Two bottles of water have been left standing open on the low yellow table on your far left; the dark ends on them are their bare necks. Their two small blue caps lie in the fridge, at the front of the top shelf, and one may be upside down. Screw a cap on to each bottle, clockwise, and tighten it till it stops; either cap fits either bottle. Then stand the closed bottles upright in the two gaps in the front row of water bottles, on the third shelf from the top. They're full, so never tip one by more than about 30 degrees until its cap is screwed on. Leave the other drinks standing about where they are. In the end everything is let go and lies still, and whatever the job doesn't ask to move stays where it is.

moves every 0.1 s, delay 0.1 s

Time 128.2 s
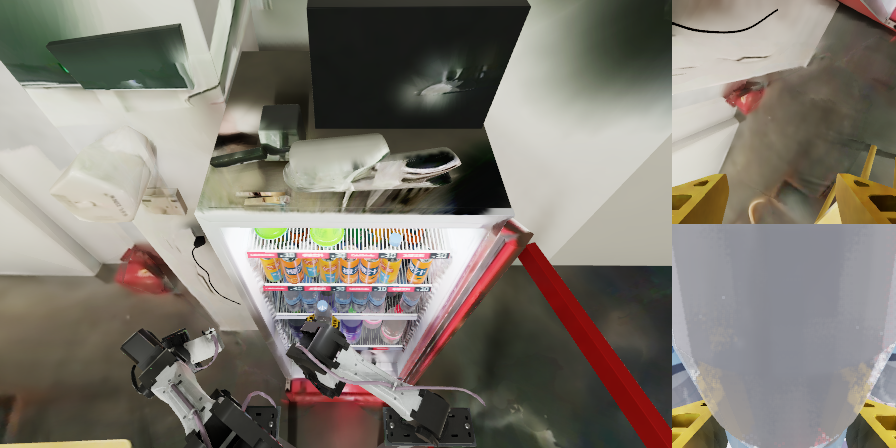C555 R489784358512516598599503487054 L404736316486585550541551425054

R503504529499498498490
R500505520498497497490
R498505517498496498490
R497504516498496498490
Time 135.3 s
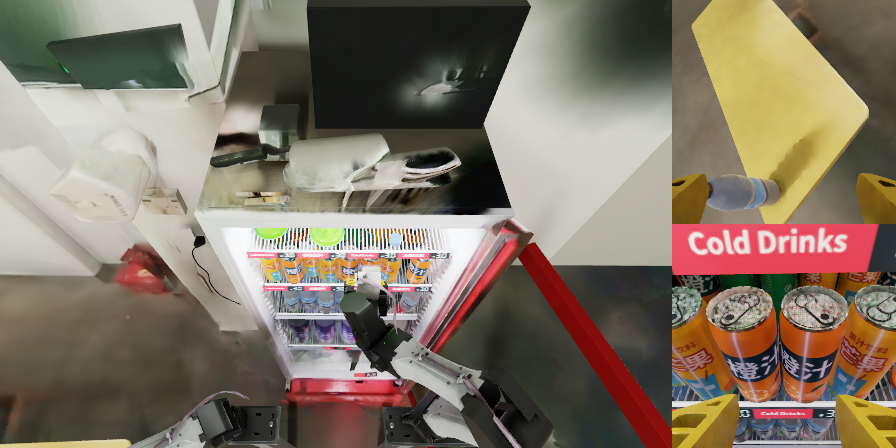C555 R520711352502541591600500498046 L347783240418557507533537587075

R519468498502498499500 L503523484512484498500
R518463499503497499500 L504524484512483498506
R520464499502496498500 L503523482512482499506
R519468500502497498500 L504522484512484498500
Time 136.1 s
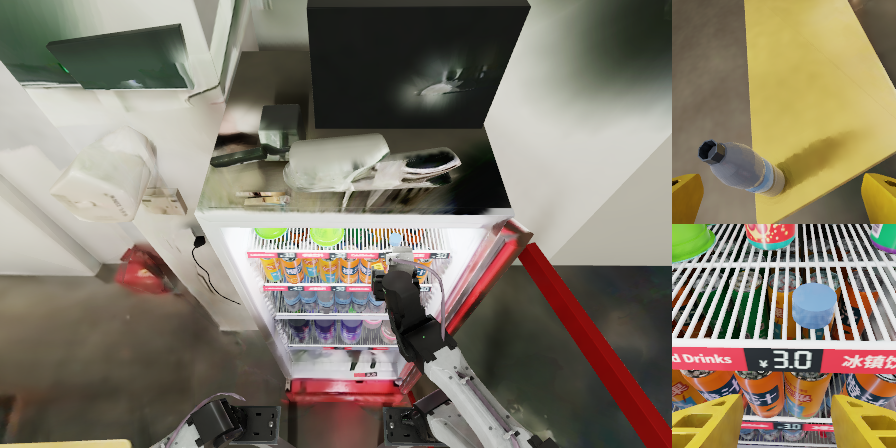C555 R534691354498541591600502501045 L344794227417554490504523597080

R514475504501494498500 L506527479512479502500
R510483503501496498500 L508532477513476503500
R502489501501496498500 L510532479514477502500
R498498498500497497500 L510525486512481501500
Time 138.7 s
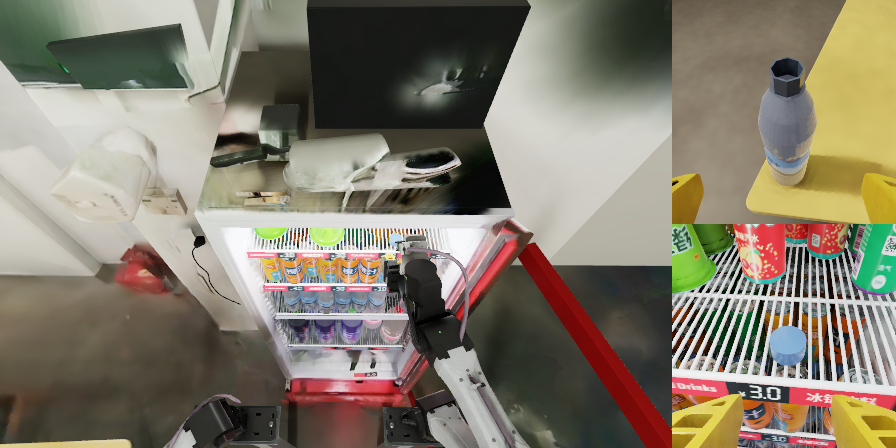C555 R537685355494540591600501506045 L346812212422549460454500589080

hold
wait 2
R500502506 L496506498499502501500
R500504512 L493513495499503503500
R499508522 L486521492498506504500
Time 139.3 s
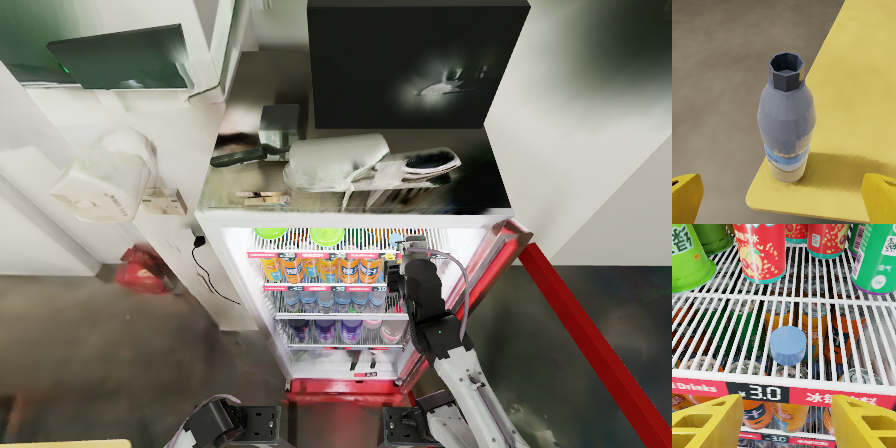C555 R537685356494540592600501506045 L346814211422548460454500589080

R498511528 L480523489497509506500
R498510521 L482515493497509504500
R498509518 L480509495498508503500
R497506518 L477505495498507503500
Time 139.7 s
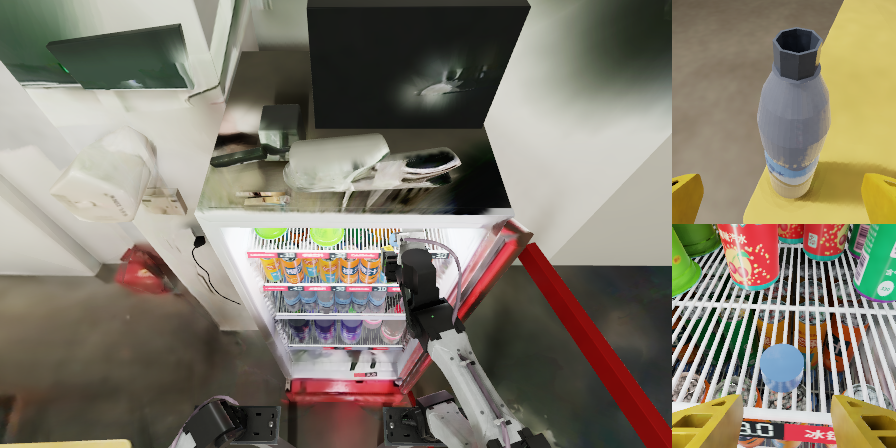C555 R538688364496540592600500504045 L341821207418544463459499591080

R497507519 L475503494498506503500
R497508514 L480503497498506502500
R497507512 L483502499498505501500
R497505512 L484501501499504501500
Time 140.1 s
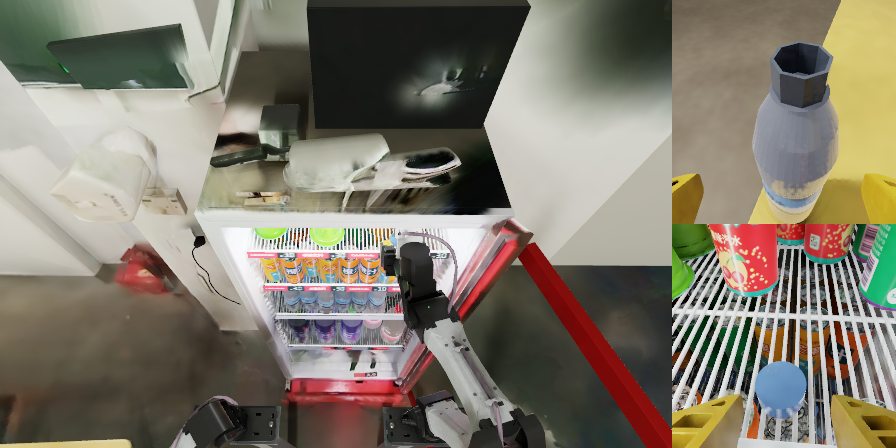C555 R537690367496540591600500504045 L337822205417542464460499592080

R497505511 L484501501499504501500
R498506510 L484500500499504501500
R498505509 L486500501499503500500
R498505509 L486499502499503500500
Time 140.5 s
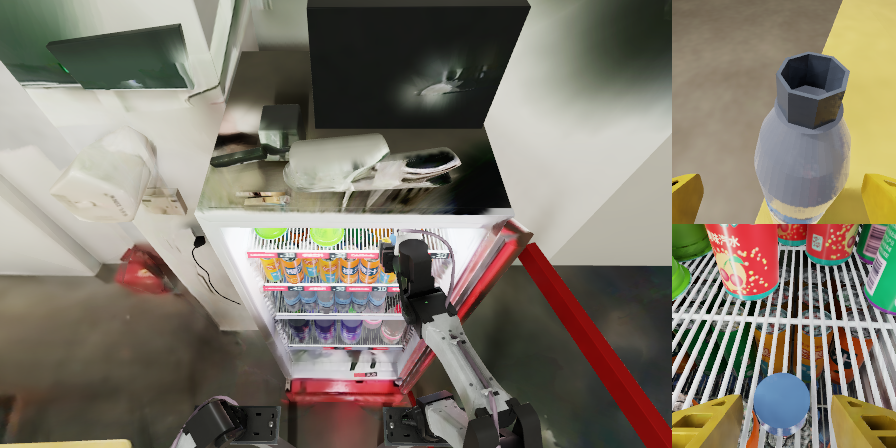C555 R537691370496540591600500504045 L335823203417542464460499592080

R497505509 L485499503499503501500
R498505508 L485498503499503501500
R498504506 L487499504499503501500
R498503504 L490500505499503500500
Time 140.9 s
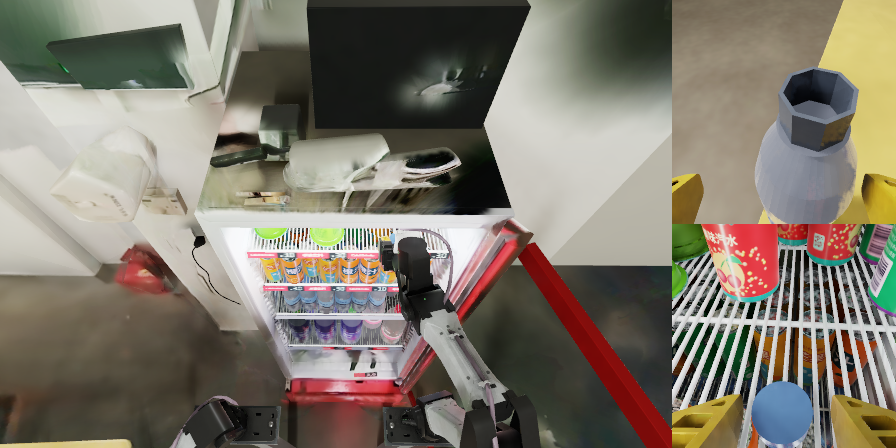C555 R537692371496541591600500504045 L333823202416542465461499592080

R498502504 L491499505499503500500
R498502504 L491500506
R498502504 L491499506499503500500
R498502503 L492499505
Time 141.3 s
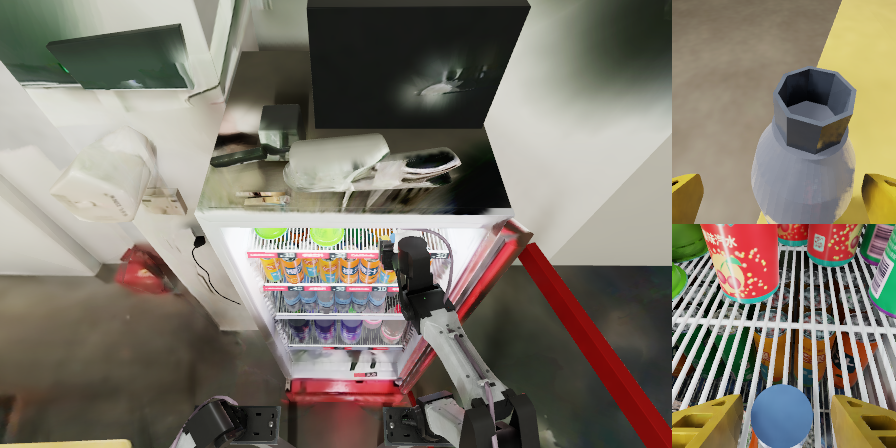C555 R537692372495540591600500505045 L332823203416542465462499592080

R499501501 L496499502
hold
hold
hold
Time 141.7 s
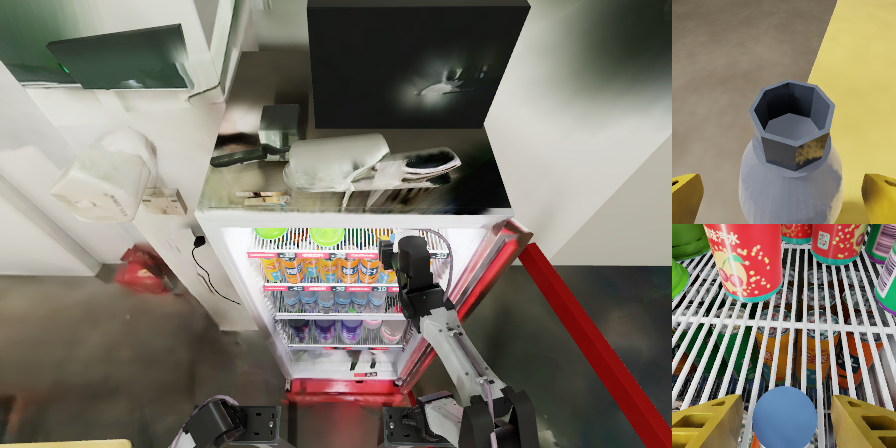C555 R536692372494541591600501506045 L331823203416541466463500593080

hold
L497500501
L495500502
L495500502
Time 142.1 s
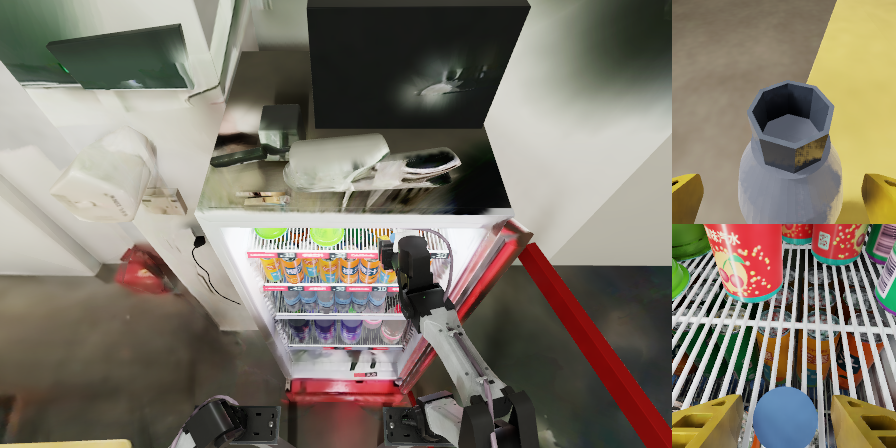C555 R536692372494541591600501506045 L330822203415541466463500593080

L497500502
L500501501
hold
hold
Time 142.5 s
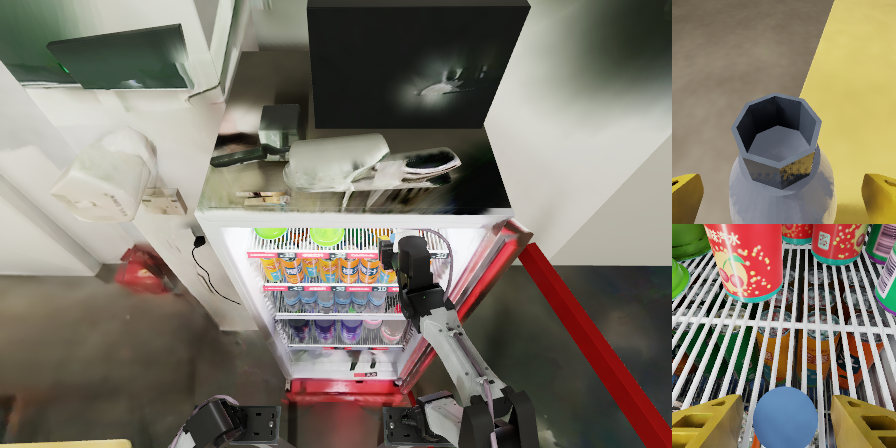C555 R536692372494541591600501506045 L329822204415541467464500593080

hold
R500500500501500500460 L501501500501499500460
R500500500501500500460 L501501500501499500460
R500502500500500500473 L501501500501499500460
R500503499499500500472 L501501500500499500460
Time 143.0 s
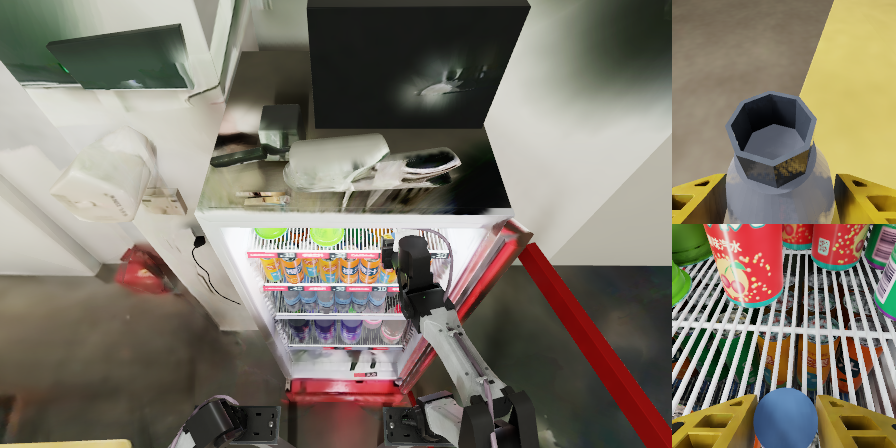C555 R536691372494539592600501506029 L329823204415541467464500593052

R500503499499500500472 L501501500501499500460
R500503499 L500500500501500500460
R500499499 L501493501
R500496499 L501486501
R500491498 L504472501
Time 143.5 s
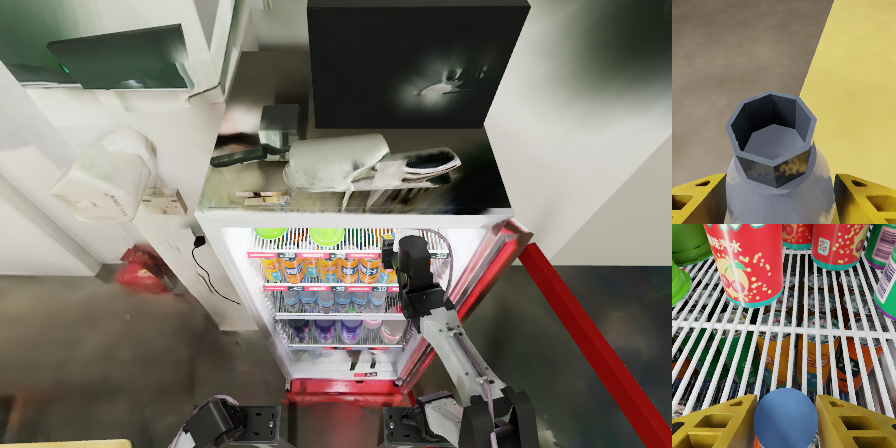C555 R536692372494540591600501506029 L330822204415542467463500593052

R500483498 L503457500
R500483499 L497455496
R500482492 L491445497496504505490
R501483485 L487434500494509507490
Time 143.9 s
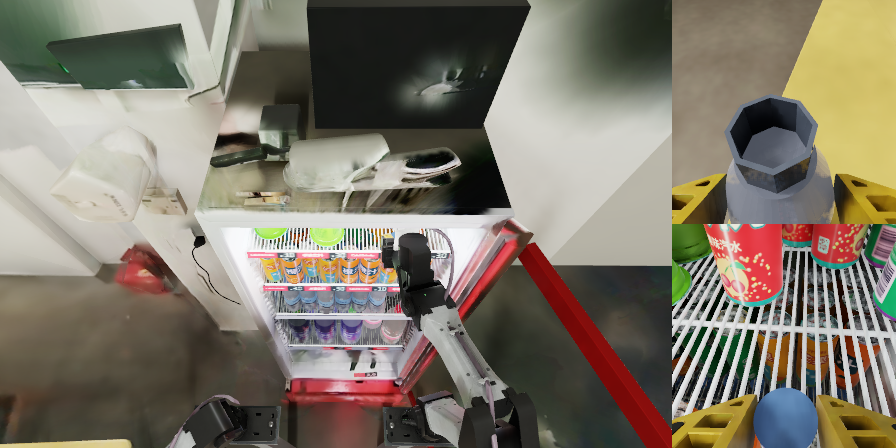C555 R537690371494542590600500506029 L338822211420552470463497593052

R501483485 L483432498493510509490
R500487480 L478430504491516511490
R499494475 L479432512491520511490
R500498476 L480439512492520510490
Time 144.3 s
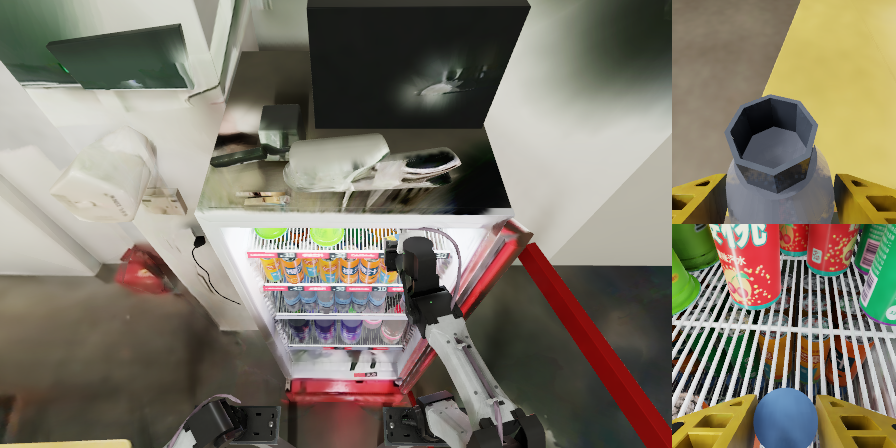C555 R538684365494538592600501506029 L342813219418554481474495596052

R498506476499499500490 L483443518492522510490
R496514477497498499490 L486443522492524510490
R495516479496497499490 L486444520493522510490
R493514482497495499490 L487444522493523511490
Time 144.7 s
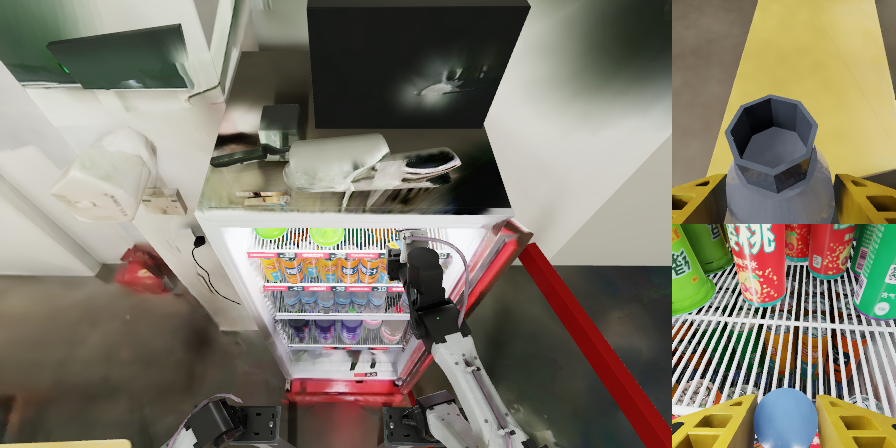C555 R537683360492538592600501508029 L344808227417555494489494599052

R490514484497492499490 L489444525493524511490
R488516485496491499490 L490447524494523510490
R486516486496489499490 L492448528494524510490
R485516485496488499490 L493448531494525511490
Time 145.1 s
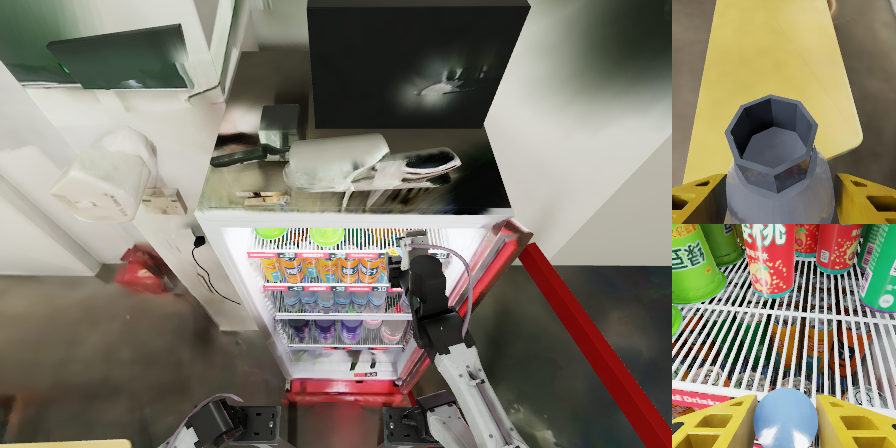C555 R536683356487537592599501513029 L348802236417556508505493600052

R485516486496488498490 L492449532494525512490
R486515486496488498490 L494450534495526512490
R486515486496488498490 L497450536496526512490
R486515486497489499490 L498450535496525513490
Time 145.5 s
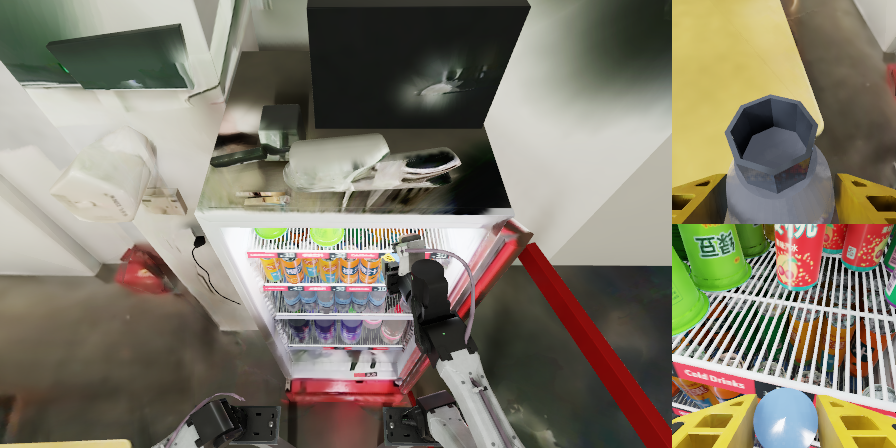C555 R533684353478538590597500524029 L351796246421557523523493597052

R486515486497489499490 L500451537497525513490
R486516486496488499490 L502452538498525513490
R487516486496488499490 L503452539498525513490
R486515486496488499490 L504452539499525514490
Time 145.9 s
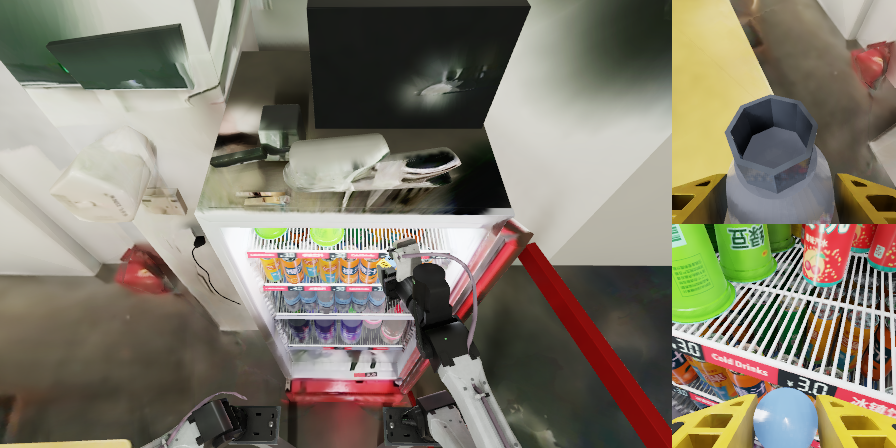C555 R529684350469539587594500533029 L356790258427557538541492591052

R487515486496489499490 L505453540500526514490
R488515487497489499490 L506454540500525514490
R488515487497489499490 L508454541501525515490
R488516486496488499490 L510454541502525515490
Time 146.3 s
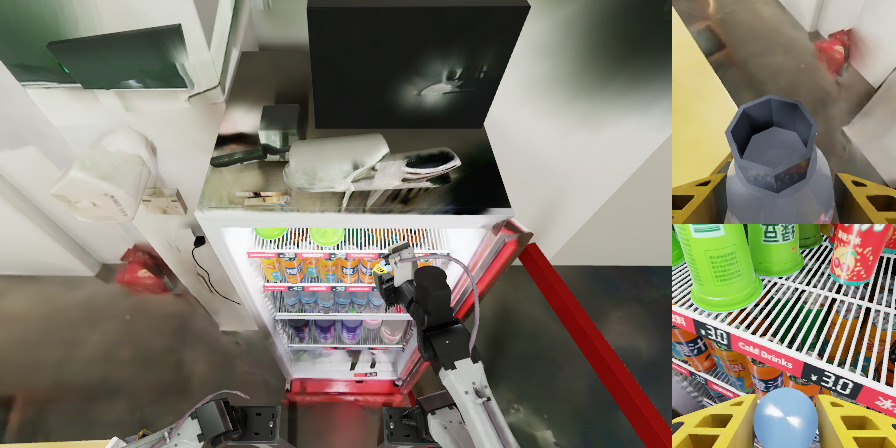C555 R526685348461539584591499542029 L361784270436557551558492581052

R488515486496488499490 L511455541503524514490
R488515486497488499490 L512455542504524514490
R488514486497488499490 L513455542504524515490
R488515486496489499490 L514456540505523514490
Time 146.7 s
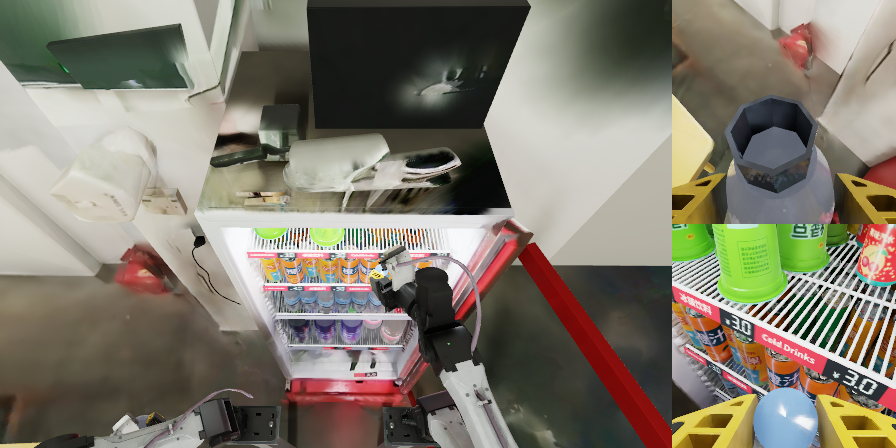C555 R523685345453539579586499551029 L368778281448558563573491568052

R488515486496489499490 L516457540506523514490
R488514486497489499490 L517457540507523514490
R489513486497489499490 L517458539508522514490
R489514485497488499490 L518458539509522513490
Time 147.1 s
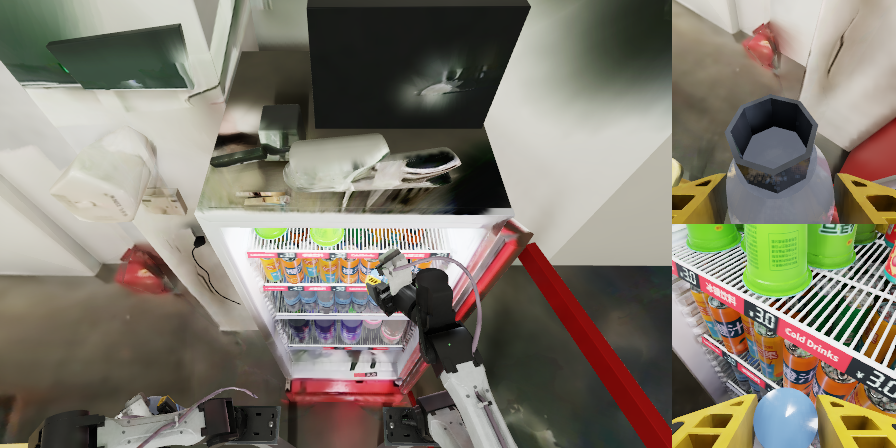C555 R521686342447540574581499559029 L376773292462558572585491552052

R488514485497488499490 L520458539509522512490
R488513485497488500490 L519459537510521512490
R489513485497488500490 L521459537511521512490
R489514485497488500490 L524460537512521510490
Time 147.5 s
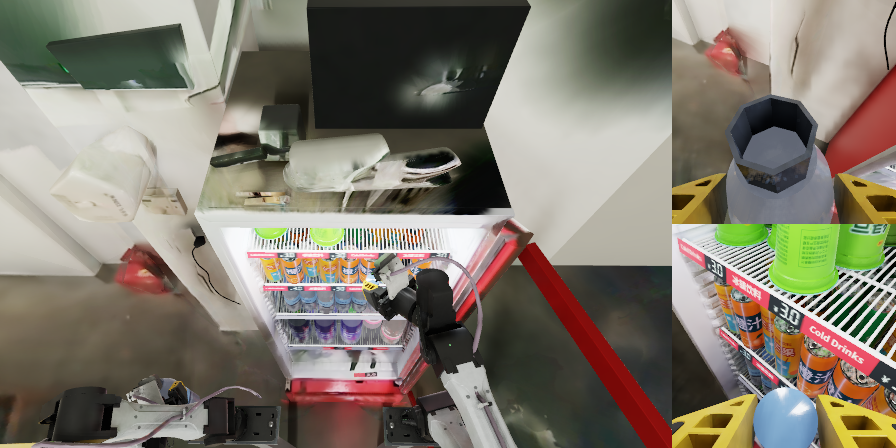C555 R518686340440541569575498567029 L384767302478557579594491533052

R489514485497489499490 L522460534512519510490
R489514484496488499490 L524460533512519509490
R488514484496488499490 L526460533513520508490
R488512486497488500490 L526462532513519508490
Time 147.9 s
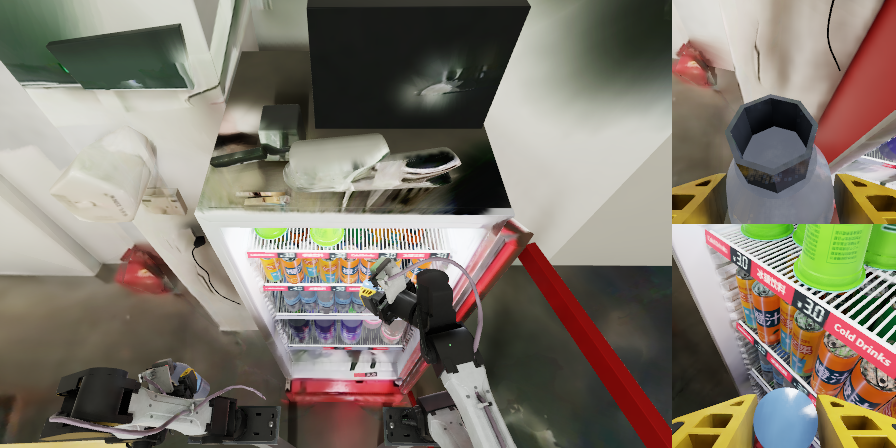C555 R516688337434542562568498573029 L393761310494557582599491514052

R488511486498488500490 L527463531514519507490
R488512485497487500490 L531462530514519505490
R489513485496488500490 L528463528514517505490
R489512485497488500490 L530463527514518505490
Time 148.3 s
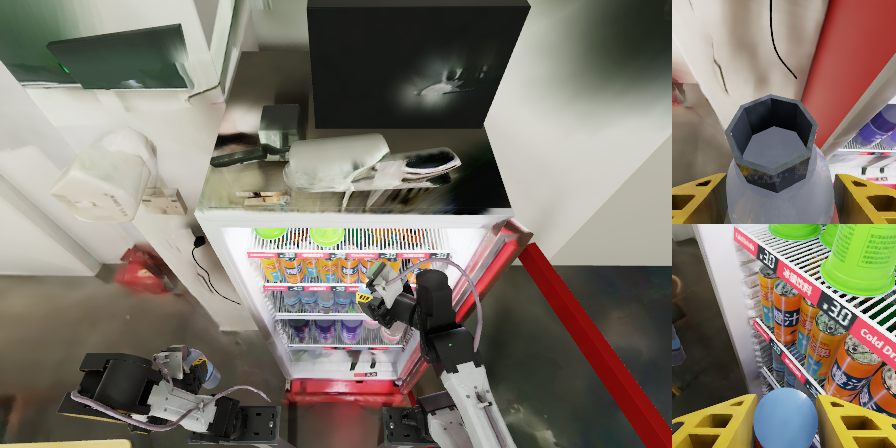C555 R513688334428541556560497580029 L403756317510556582599491494052

R489510485497488500490 L534463526514519503490
R490510486497488501490 L531465523514517502490
R489509486497488501490 L533466522515517502490
R489508484498487501490 L537465520515518501490
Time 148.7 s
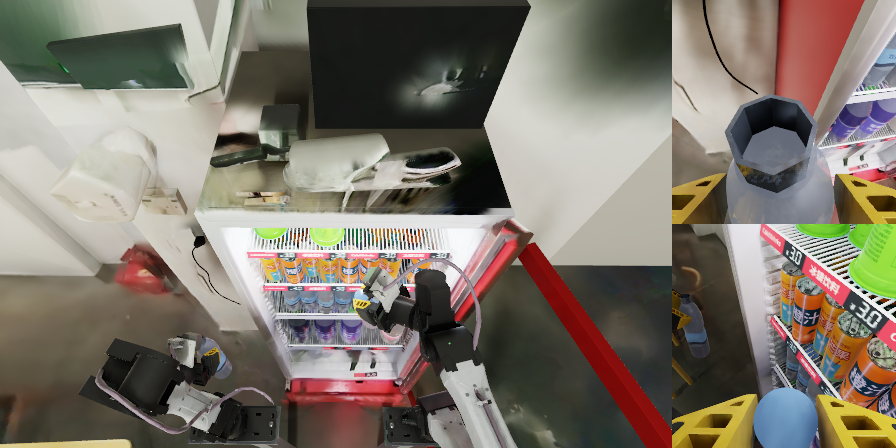C555 R511689331423542548552498585029 L412752323524556579597492476052

R490508485498488501490 L536466519515517500490
R489507485498488501490 L538466516515517499490
R489507484498487501490 L541466515515518498490
R490507485498488501490 L538467514515517498490
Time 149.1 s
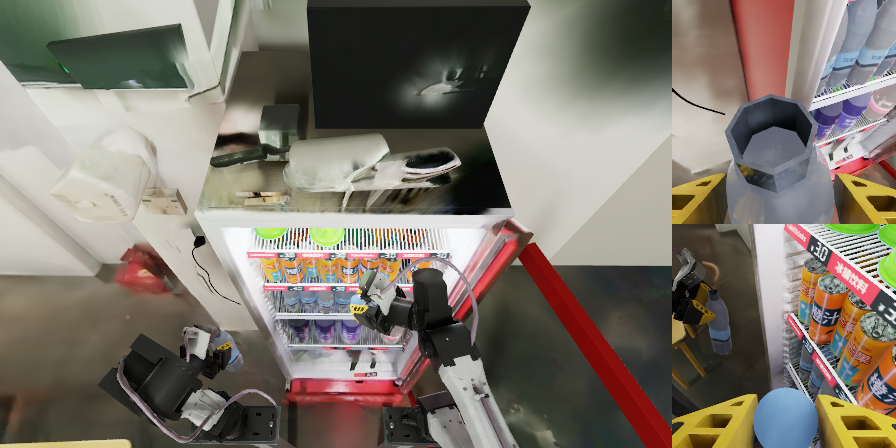C555 R509691328419543540544499590029 L424747326539556573590493457052

R489505485499488501490 L540467511514517496490
R489504484499487501490 L543467509513518494490
R489504484498488501490 L539468508513516494490
R488503484499487502490 L541468506513517493490
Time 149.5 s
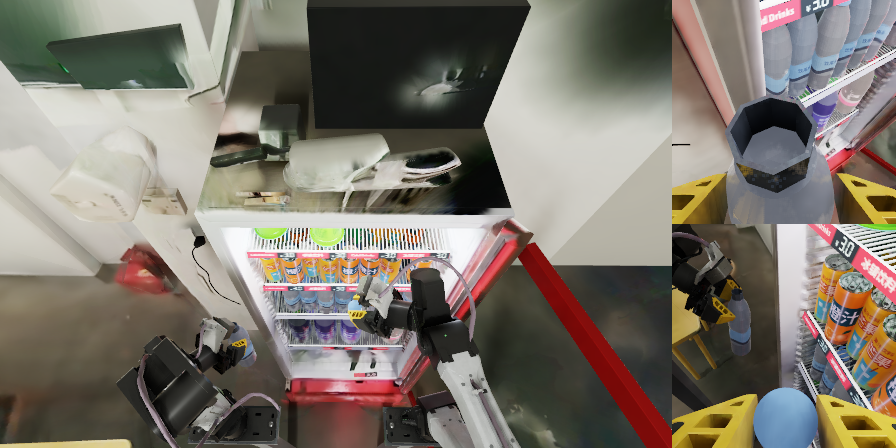C555 R507693325416544532535500594029 L437743327554555564579494438052

R488501483500486502490 L544467504513518493490
R489501484499487502490 L540468503512516492490
R488500484500486502490 L541468499511516490490
R488498483501486503490 L544468497510518490490
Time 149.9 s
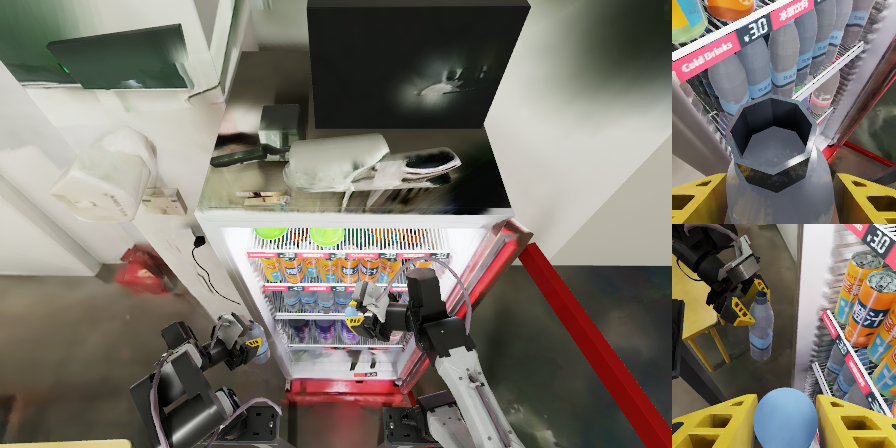C555 R506695323413544524527501596029 L446740327564554555568495427052

R489496484501487503490 L540468498510516490490
R489496484501487503490 L540467496510517489490
R488496484500486503490 L542466493509518489490
R489496485500487503490 L539467493508517489490
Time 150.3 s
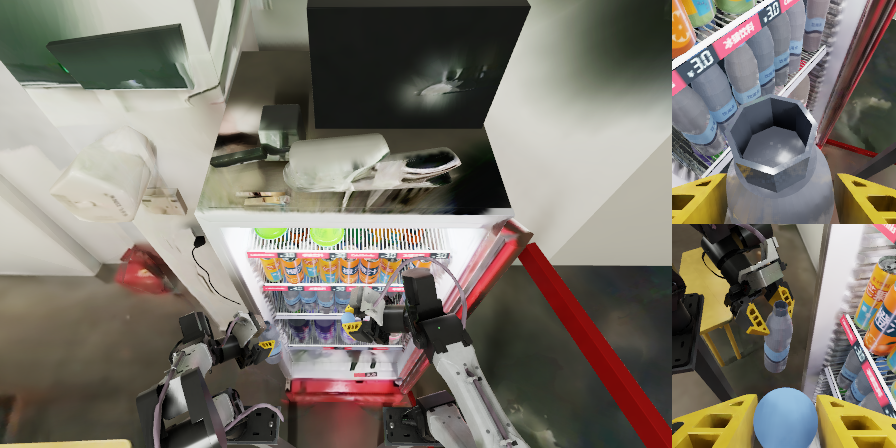C555 R503696319411543514516502599029 L459736324575553541550496414052

R489496484501487503490 L539464492509517489490
R489496483501486504490 L541463490508519488490
R489496485501488504490 L537463491508517488490
R486498487501489503490 L536461490507517488490
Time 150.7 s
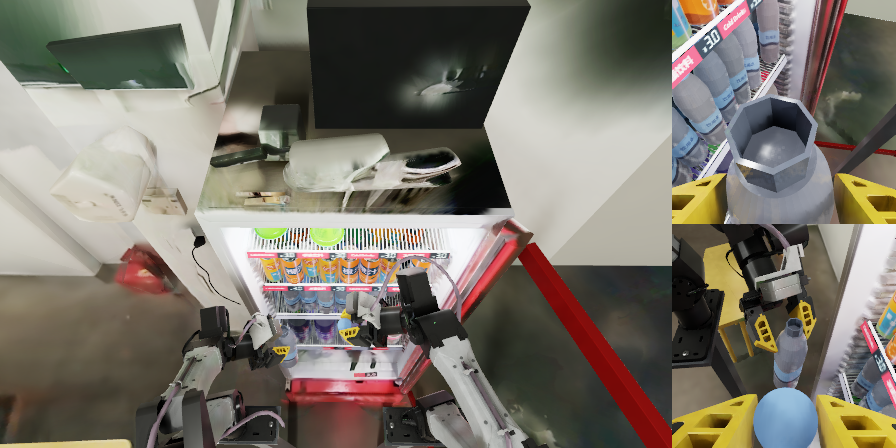C555 R501696317410543506508501600029 L469734320581551529536495407052

R484500487501490503490 L537458490508518488490
R484501489500492503490 L536458491508518489490
R485505490498495502490 L532459493507516489490
R486509491495497501490 L527461494507514489490
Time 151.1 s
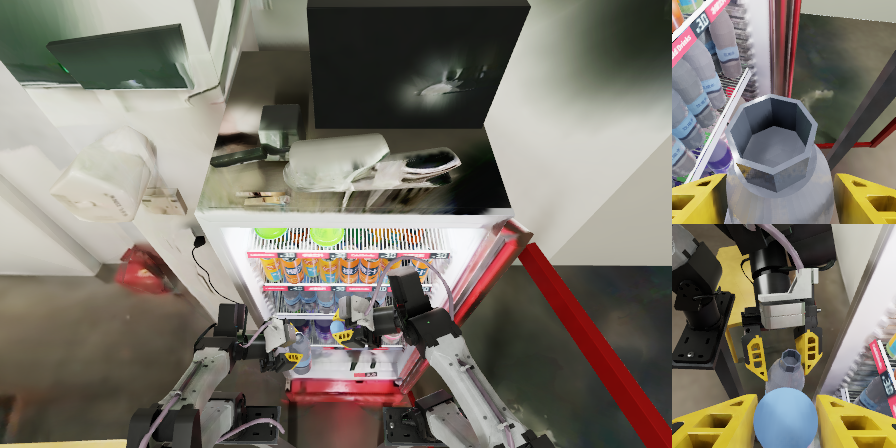C555 R497694315408540502499494600029 L478730315585550514520494402052

R489514491492498500490 L524462495508512489490
R492517492491500498490 L521463497508510489490
R495517493491500498490 L517465500508508489490
R495516493492500498490 L515465501508507489490
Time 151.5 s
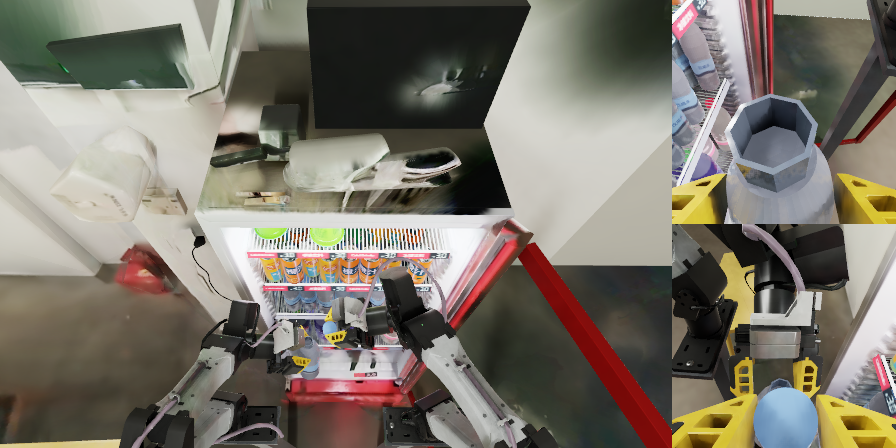C555 R493695315408538500498495600029 L483728312586550507512493401052

R495515493493500498490 L515466501508508489490
R494515493493500498490 L515465500509508489490
R495516493493500498490 L516465500509508489490
R496516493493500498490 L514466501508508489490
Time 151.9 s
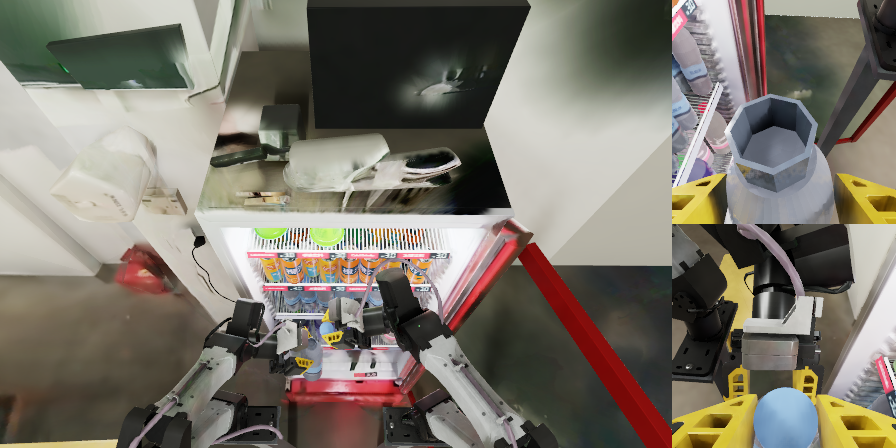C555 R492696315407538500498495600029 L485727311587550504508493401052

R496516493493500497490 L512466502508507489490
R495516493494500497490 L510467503508506489490
R497515494494500498490 L509470502507505489490
R499514494494500498490 L509471501507505489490
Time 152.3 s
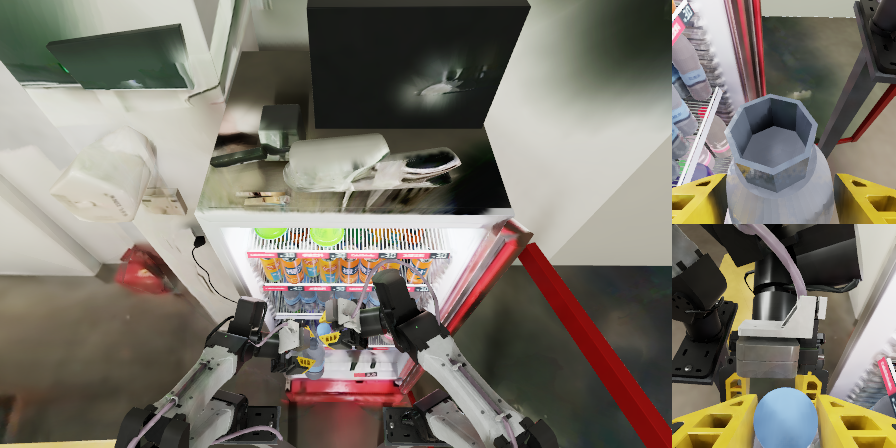C555 R490696315408538500498495600029 L485726311587550504507495400052

R500514493493500498490 L509471501507505489490
R500513493494500498490 L509472501506506489490
R500513493494500498490 L508477499504505490490
R499509495496500498490 L505485496502504493490
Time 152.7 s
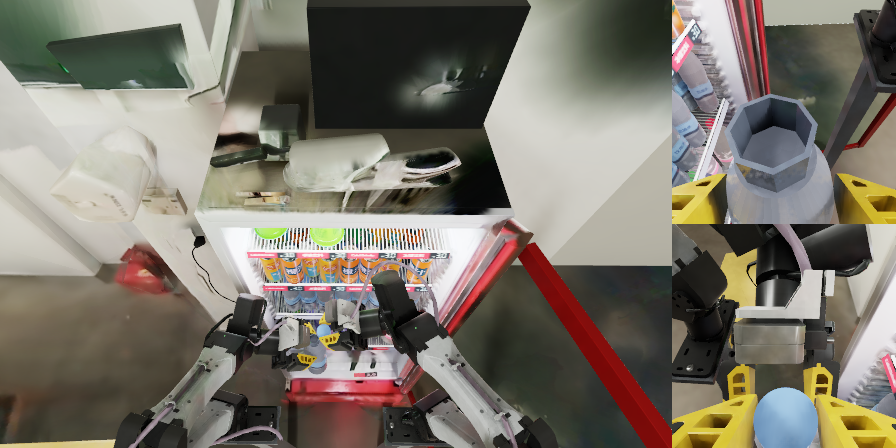C555 R491699314408539499498498600029 L487721313589545504505500400052

R499505497 L503492495500503495490
R500503499 L502497496499502497490
R500502499 L501500498
hold
